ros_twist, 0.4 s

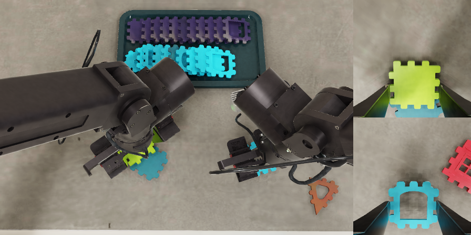R 194 -124 33, 15 9 -98, 32 -95 -4, 51. L 213 75 13, 8 2 -100, 59 -81 3, 52. Camera -9 12 701, 37 0 -93, 0 -100 0

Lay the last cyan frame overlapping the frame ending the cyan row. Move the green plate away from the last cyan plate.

right_twist: {linear: {x: 0.112, y: 0.034, z: 0.044}, angular: {x: 0.19, y: 0.02, z: -0.23}}
right_gripper: {position: 0.040}
left_twist: {linear: {x: -0.002, y: 0.016, z: 0.071}, angular: {x: 0.03, y: -0.03, z: 0.00}}
left_gripper: {position: 0.040}
